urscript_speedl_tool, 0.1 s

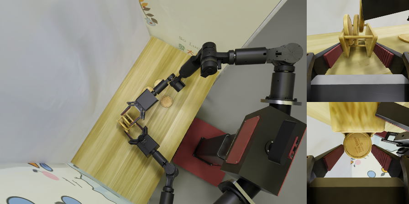R -162 1370 193, -72 22 -66, 68 0 -74, 75. L -143 1439 156, -64 38 67, 72 0 69, 75. Camera 1478, 0 98 21, 100 0 0

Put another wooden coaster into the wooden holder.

speedl(in_tool([0.036, -0.008, 0.017, 0.00, 0.00, 0.00]), a=5) # right
rq_move(50) # right
speedl(in_tool([0.000, 0.000, 0.000, 0.00, 0.00, 0.00]), a=5) # left
rq_move(50) # left
